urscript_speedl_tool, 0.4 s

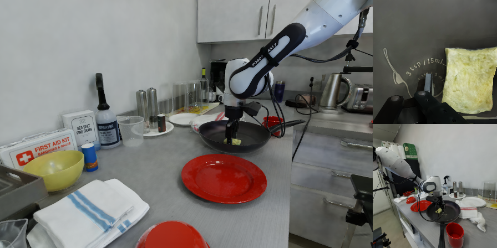R 195 343 756, 1 100 0, -47 0 -88, 67. Camera 363, 0 32 95, 100 1 0

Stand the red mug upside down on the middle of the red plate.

speedl(in_tool([0.000, 0.001, 0.001, 0.00, 0.00, 0.00]), a=5)
rq_move(52)
